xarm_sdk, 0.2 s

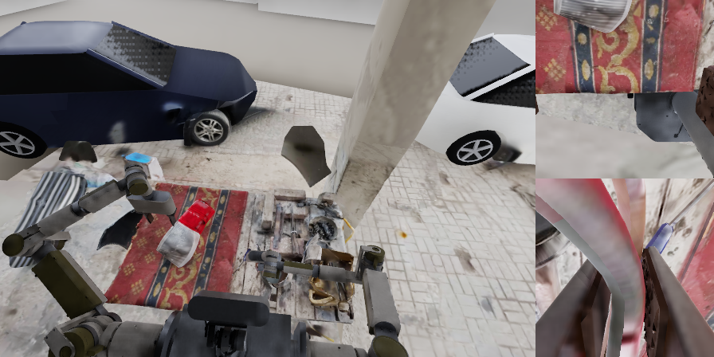R 450 -9 131, 31 23 -92, -12 97 20, 14. L 414 369 488, 2 0 -100, -2 -100 0, 84. Camera -85 -65 1345, 67 3 -74, 9 -100 3
right.set_servo_cartesian([450.3, -9.3, 131.0, 167.7, 19.2, -177.3])
right.set_gripper_position(145)
left.set_servo_cartesian([413.7, 368.6, 488.4, 179.9, -1.1, -1.0])
left.set_gripper_position(850)

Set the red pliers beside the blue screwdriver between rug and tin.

right.set_servo_cartesian([453.1, 3.2, 125.8, 167.0, 21.2, -177.6])
right.set_gripper_position(0)
left.set_servo_cartesian([413.8, 368.6, 488.4, 179.9, -1.1, -1.0])
